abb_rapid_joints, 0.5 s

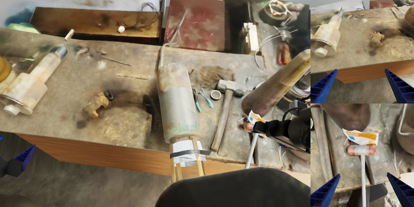R joints 10 -77 -28 -138 -78 92 -19, 273 -366 92, 31 -4 -95, -53 -83 -14, 103. L joints 45 67 58 -123 109 50 118, 344 412 193, 75 -32 -58, -39 -92 -1, 103. Camera 137 44 719, 46 -7 -89, -15 -99 0
T_ROB_R: MoveAbsJ [10.0,-76.9,-27.8,-138.0,-78.4,91.5,-19.0], vmax, fine, tool0;
T_ROB_R: g_MoveTo 103.4;
T_ROB_L: MoveAbsJ [45.2,67.1,57.9,-122.7,109.1,50.0,117.8], vmax, fine, tool0;
T_ROB_L: g_MoveTo 103.4;

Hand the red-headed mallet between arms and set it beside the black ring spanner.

T_ROB_R: MoveAbsJ [8.9,-76.2,-19.6,-136.5,-72.0,87.2,-19.1], vmax, fine, tool0;
T_ROB_R: g_MoveTo 49.1;
